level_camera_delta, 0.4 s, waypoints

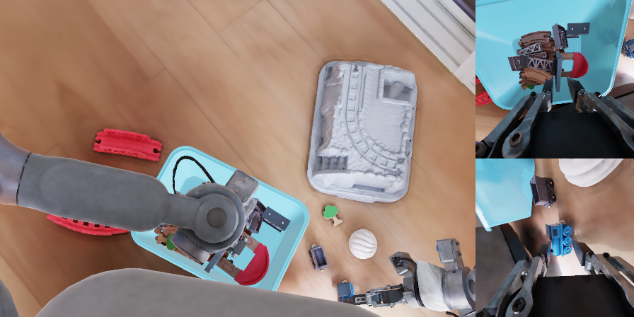R 242 1173 -1, -74 67 -10, 66 74 9, 43. L -24 1036 108, 4 100 0, 82 -3 -57, 27. Camera 1203, 0 97 25, 100 0 0

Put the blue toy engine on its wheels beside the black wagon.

R500500500500500500457 L500510500500500501501
